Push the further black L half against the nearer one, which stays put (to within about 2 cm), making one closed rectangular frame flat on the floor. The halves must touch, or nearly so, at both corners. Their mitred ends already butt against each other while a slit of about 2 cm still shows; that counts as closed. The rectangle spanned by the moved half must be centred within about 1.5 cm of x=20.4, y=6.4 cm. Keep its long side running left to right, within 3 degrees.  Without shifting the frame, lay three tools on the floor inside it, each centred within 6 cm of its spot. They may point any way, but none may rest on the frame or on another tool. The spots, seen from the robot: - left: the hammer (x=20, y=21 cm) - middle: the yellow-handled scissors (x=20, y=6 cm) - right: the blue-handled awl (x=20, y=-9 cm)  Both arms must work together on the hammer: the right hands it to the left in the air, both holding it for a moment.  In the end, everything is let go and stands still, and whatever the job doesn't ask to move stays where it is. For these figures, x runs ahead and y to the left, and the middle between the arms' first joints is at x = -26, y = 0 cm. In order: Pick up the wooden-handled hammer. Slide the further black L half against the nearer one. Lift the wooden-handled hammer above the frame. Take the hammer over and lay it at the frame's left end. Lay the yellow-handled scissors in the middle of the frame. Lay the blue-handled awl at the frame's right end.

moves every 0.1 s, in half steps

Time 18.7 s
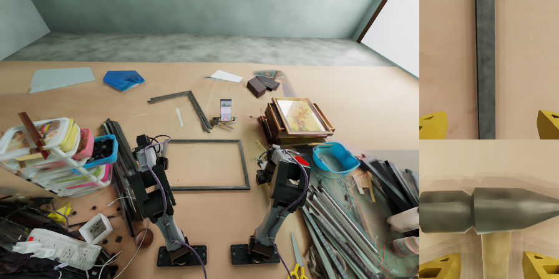C550 R579713349501599489600500509040 L437696368500594533600499501060

R504514495
R502514492
R502514492
R502510494
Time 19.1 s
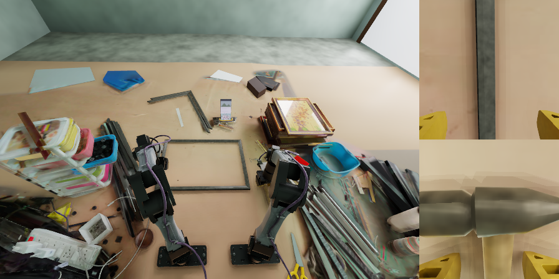C550 R579714349501599489600500509040 L437696368500594533600499501060

R504506499
R504502499
R504502499
R504502499
R504502499
R504502499
R504502499
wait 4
R502502499500500500460
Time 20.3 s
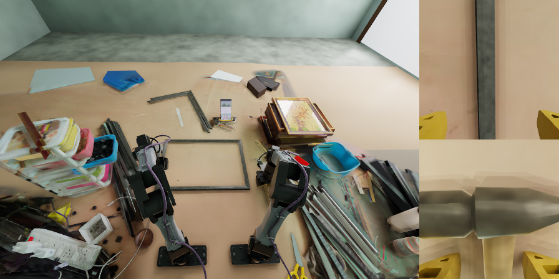C550 R579715349502599489600499508028 L437696368500594533600499501060

R502502499500500500460
R499502498498500499483
R496502499498498501482
R496502499498498501482
R496502499
R496502499
R496502499
R496502499
R496502499
R497502497
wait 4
R499498498
R499494498
R499490498
R499488498
R499488498
R499488498
R499488498
R499488498
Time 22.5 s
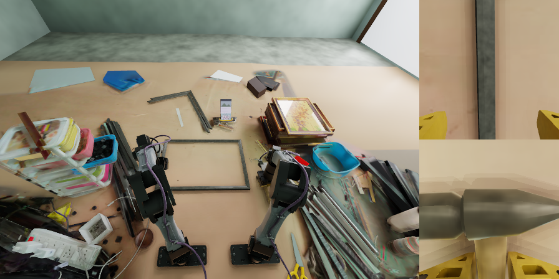C550 R580715349502599489600499508018 L437696368500594533600499501060

R501488498
R499488498
R499488498
R499490498
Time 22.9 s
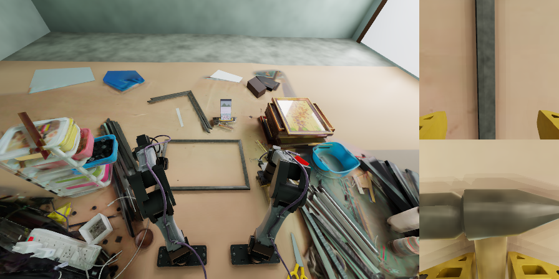C550 R580714349502599488600499508018 L437696368500594533600499501060

R501490498
R501490502
R501492504
R501492504
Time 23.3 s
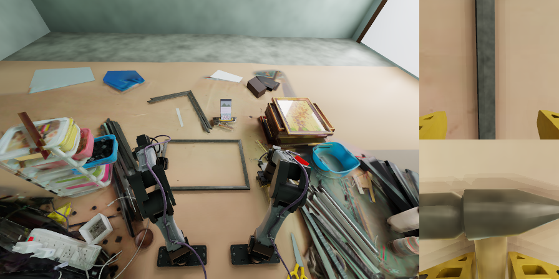C550 R580714348501599487600500508018 L437696368500594533600499501060

R503494505
R503494505
R501494504
R501494504
R501494504
R501494502
R501494502
R501496502
R501496502
R501496502
R501496502
hold
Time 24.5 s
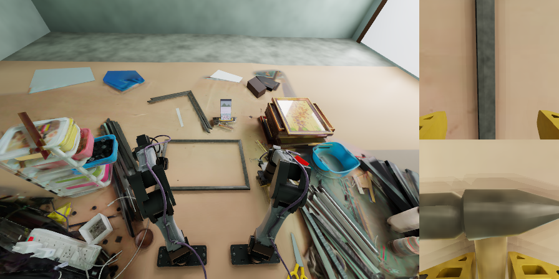C550 R580713348502599488600499508018 L437696368500594533600499501060

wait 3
R497482503 L502496499499496498500
R496464505 L507492498499490498500
R487440509502504501490 L515480500498480493500
R477422508501508502490 L518470501499472489500
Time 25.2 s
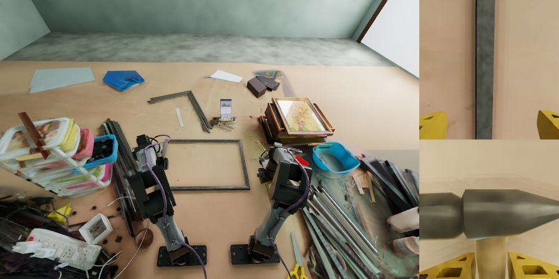C550 R581708351503600491600498508018 L437696367501595532600497506060

R450428508498524506490 L525460501500460485500
R427440508497536510490 L532448505501454484500
R406464508498552514490 L535440510501448484500
R396478508499564516490 L537438510501444484500
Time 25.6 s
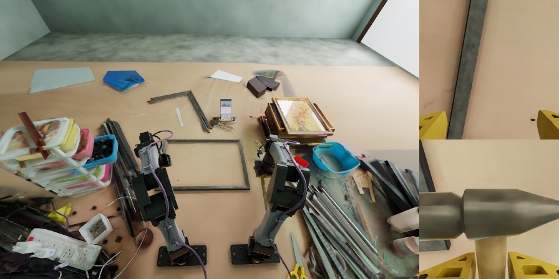C550 R571699355499600494600500493018 L442690366503595531596489525060

R397484512502572515490 L537444509499442481500
R397484518504576516490 L537450502495440480500
R400486521506578516490 L537454502495440480500
R402488524508580517490 L539456503495440480500
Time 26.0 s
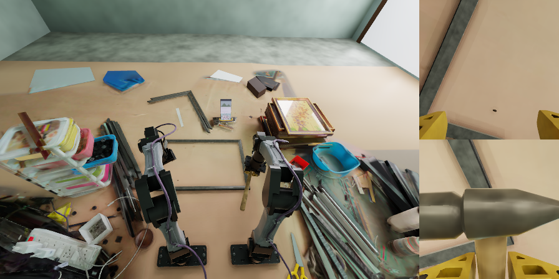C550 R556695357493600498592506462018 L449684366505595530585480548060

R404490529510582517490 L543460502497440480500
R405492535512582516490 L545460504497440480500
R405496535512582518490 L546464505497438482500
R402498536512580518490 L546464507497438482500
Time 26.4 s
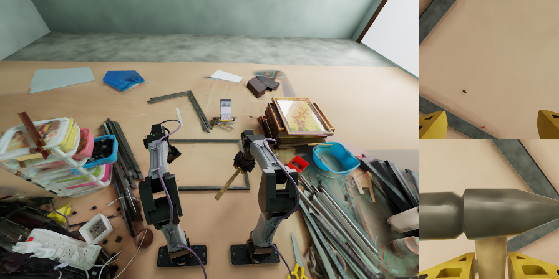C550 R542693360489599506574512433018 L457680365507595529568474569060

R402498538513580518490 L548470507499438483500
R402496543513580518490 L548472507499438481500
R402494545515582519490 L548474507499438481500
R405490548516582517490 L550478508497438480500
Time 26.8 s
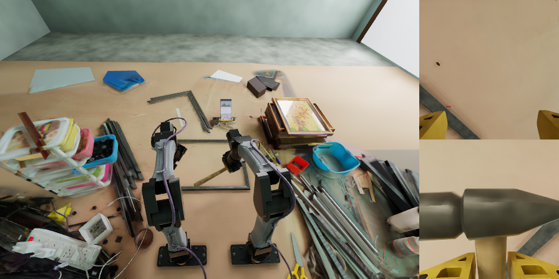C550 R527692362487598512546517413018 L466677365509595530544469584060

R412488552518576516490 L552484507497438482500
R422486555519570514490 L552484507497438482500
R437486559519558512490 L550490508499442483500
R448492558518550509490 L545496509498444485500
